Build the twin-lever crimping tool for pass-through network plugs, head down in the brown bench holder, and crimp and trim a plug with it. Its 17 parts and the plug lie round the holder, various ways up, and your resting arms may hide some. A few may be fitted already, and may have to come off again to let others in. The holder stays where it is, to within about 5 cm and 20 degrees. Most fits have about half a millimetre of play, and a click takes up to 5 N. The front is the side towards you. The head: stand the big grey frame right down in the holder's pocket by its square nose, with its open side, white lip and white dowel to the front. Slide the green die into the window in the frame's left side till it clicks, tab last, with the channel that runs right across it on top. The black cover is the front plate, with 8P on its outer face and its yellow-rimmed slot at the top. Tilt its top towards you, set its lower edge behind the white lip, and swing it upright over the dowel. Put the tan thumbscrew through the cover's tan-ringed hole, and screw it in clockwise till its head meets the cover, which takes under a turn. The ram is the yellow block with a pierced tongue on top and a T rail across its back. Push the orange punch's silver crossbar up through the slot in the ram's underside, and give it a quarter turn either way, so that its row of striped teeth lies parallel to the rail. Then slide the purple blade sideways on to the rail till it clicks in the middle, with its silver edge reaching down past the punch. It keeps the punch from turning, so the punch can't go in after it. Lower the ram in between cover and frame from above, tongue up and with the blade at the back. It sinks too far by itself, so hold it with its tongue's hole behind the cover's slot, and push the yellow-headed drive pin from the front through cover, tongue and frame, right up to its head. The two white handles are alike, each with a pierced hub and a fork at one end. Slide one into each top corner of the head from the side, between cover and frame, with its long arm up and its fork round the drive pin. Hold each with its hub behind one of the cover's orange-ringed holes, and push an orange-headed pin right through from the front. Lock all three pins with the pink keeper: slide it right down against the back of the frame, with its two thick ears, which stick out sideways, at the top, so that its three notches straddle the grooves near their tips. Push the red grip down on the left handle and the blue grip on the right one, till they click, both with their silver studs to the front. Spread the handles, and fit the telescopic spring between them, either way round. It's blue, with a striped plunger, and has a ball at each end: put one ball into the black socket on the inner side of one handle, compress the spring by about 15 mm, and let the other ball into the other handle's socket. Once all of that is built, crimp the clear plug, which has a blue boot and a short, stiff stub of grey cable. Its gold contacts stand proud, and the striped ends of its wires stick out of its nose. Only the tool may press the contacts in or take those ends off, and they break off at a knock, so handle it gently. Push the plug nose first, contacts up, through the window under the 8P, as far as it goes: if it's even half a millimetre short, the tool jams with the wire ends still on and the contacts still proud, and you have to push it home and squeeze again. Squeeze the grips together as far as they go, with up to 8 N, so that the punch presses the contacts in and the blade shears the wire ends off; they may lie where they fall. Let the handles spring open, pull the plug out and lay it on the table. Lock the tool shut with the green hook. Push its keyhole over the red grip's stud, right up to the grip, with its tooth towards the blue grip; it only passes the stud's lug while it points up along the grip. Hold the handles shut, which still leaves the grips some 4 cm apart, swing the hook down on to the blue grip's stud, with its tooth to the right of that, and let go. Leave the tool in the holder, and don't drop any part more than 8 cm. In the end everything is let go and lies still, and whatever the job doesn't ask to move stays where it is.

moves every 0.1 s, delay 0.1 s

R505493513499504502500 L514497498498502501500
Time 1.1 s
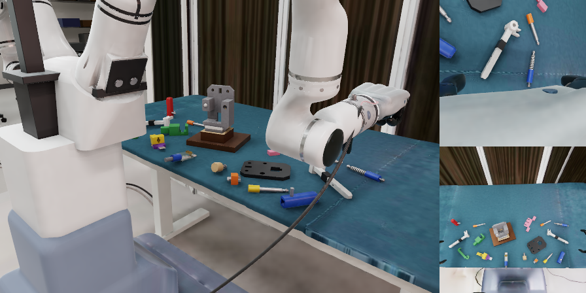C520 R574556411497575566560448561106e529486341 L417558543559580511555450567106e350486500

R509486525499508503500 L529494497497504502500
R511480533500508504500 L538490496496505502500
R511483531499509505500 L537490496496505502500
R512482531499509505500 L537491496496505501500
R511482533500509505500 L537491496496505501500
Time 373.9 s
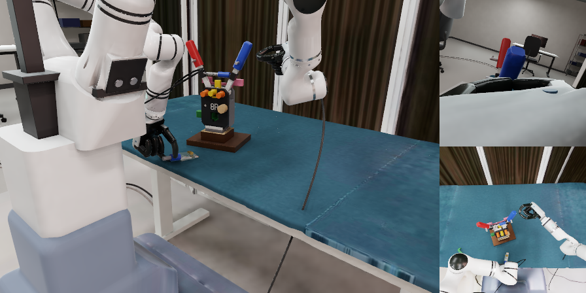C520 R529526497413485547550473582000e536490399 L470594468563577488437559550020e441497490

L503501499500500498485
L503501499500500498485
L503501499499500499485
L503501499
L503501499
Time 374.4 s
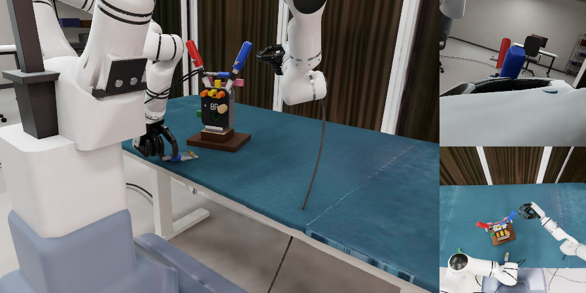C520 R529526497413485547550473582000e536490399 L470594468563577488437559550019e441497490

L503501499
L503501499
L503501499
L503501499
L503501499
L503501499
L503501499
L503501499
L503501499
L503501499
L503501499
L503501499
L503501499
L504493501
L505486502
L504481504
L503480505
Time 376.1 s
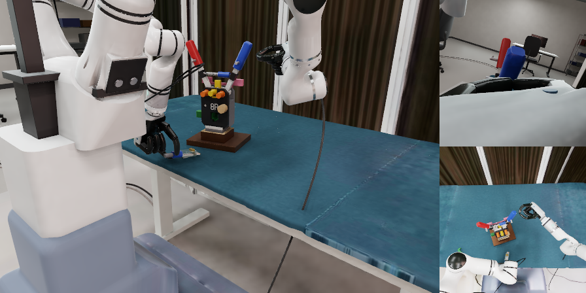C520 R529526497413485547550473582000e536490399 L472591468564576488437561549019e441496491

L502487504
L501495502
hold
hold
L506493504502493499490
L514488508504486498490
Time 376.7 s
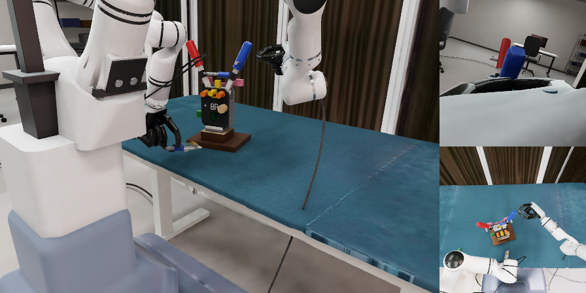C520 R529526497413485547550473582000e536490399 L473587469564576489437561548019e442493492

L518486509504484497490
L517486509503484498490
L517486509503484498490
L517486509504483498490
L515487507504484498490
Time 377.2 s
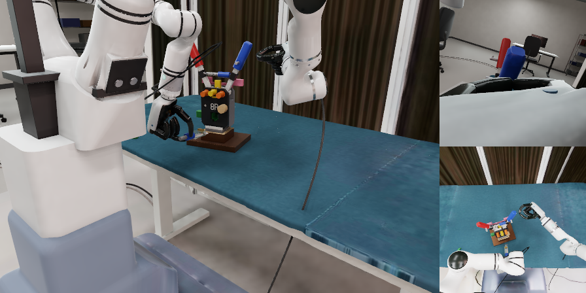C520 R529526497413485547550473582000e536490399 L482580474567573513428561532019e446490488

L514488507503486498490
L511491507502491499490
L507494507501494499490
L503497504
L502498505
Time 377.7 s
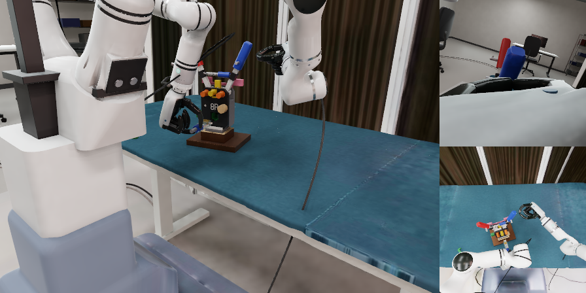C520 R529526497413485547550473582000e536490399 L487575477566570528425562521019e449488483

L503497507
L503497508
L503497508
L502497507
L501498504
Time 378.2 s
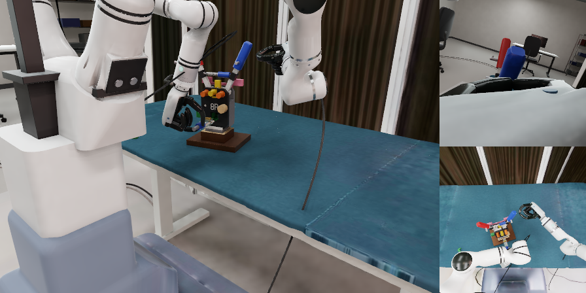C520 R529526497413485547550473582000e536490399 L489575480566570528425562521019e449487484

L500499502
hold
hold
L501499505500499500490
L503499509500498499490
L502499507
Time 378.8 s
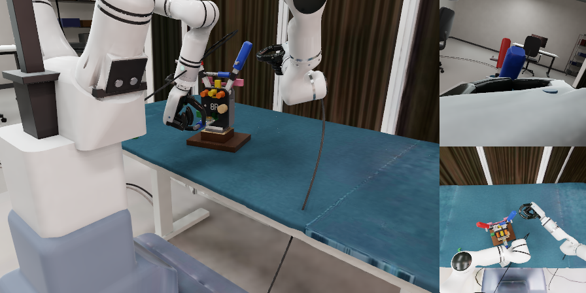C520 R529526497413485547550473582000e536490399 L489574482566570528425563520019e448487484

L502499507
L502500507
L502500508
L502500507
L503499509
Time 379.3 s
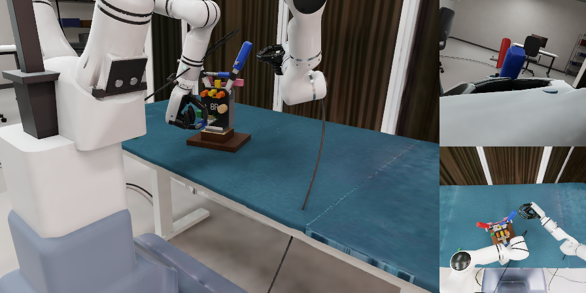C520 R529526497413485547550473582000e536490399 L491574484566570528425563519019e448487485

L503499509
L502499506
L501500503
L501500502
hold
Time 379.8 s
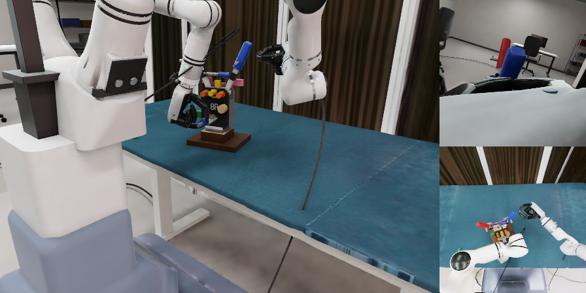C520 R529526497413485547550473582000e536490399 L491574486566570529425563519019e448487485

hold
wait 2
L501500503
L502500506500500499490
L501500505
L501499506
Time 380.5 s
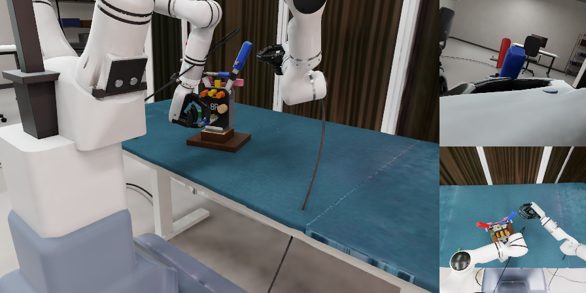C520 R529526497413485547550473582000e536490399 L492574488566569529425564519019e448487485

L502499507
L502499506
L501500503
hold
hold
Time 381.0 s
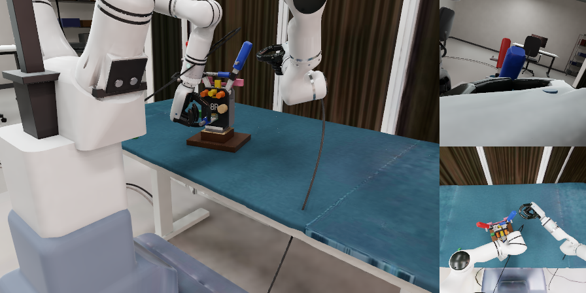C520 R529526497413485547550473582000e536490399 L493574490566569529425564519019e448486485

hold
L501500503
L502500505
L502500506
L502500506
L501500504
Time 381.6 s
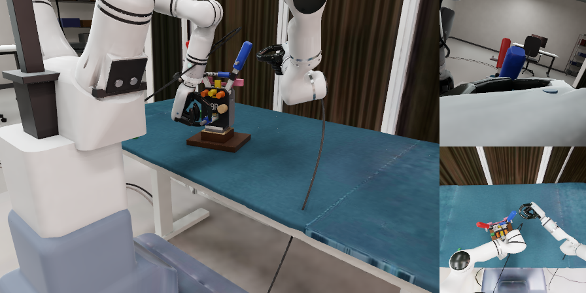C520 R529526497413485547550473582000e536490399 L493574491566569528425564519019e448486485

L501500503
L501500503
L501500502
L501500502
L501500503
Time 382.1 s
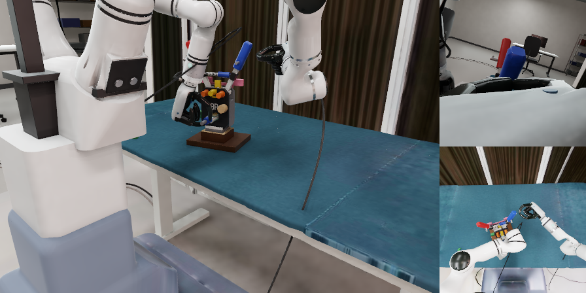C520 R529526497413485547550473582000e536490399 L494574491566569528425564519019e448486485

L501500503
L501500502
L501499502
L500499502
L500500502
L500500502
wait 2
L500500502
L502500505
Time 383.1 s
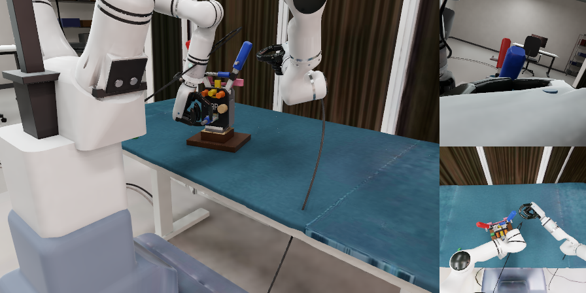C520 R529526497413485547550473582000e536490399 L494574492567569529426564519019e448486485

L502500505
L501501504
L502501504
L501501503
hold
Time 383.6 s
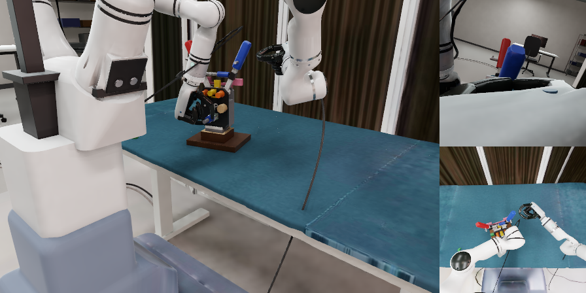C520 R529526497413485547550473582000e536490399 L495574495567569529426564519019e448486484

hold
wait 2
L500501500
L501500502
L502500504
L502500505
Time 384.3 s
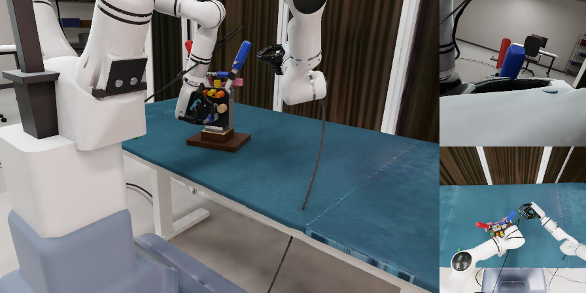C520 R529526497413485547550473582000e536490399 L496574496567569529426564519019e449486484

L501500502
L501500502
L501500502
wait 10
L501500503
L502500504
